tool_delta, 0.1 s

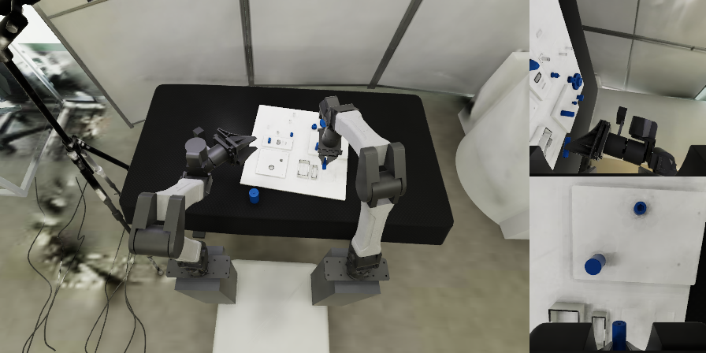R 206 888 529, 1 99 15, 99 1 -13, 11. L -42 753 516, 72 10 69, 0 -99 15, 44. Camera 955, -1 88 47, 100 1 0

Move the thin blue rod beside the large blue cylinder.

R479476507499486506489 L500500500500500500501
